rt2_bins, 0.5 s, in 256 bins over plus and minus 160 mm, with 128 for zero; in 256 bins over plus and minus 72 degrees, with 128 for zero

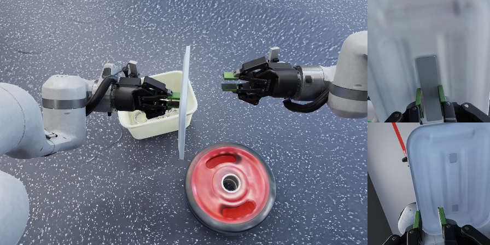R 476 -78 408, 0 100 -2, -26 -2 -96, 30. L 459 49 339, -2 -100 -2, 26 -2 97, 27. Camera 53 14 957, 48 2 -88, 4 -100 0

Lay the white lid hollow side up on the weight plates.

0 128 129 128 128 128 128 168 127 127 128 128 128 128 255
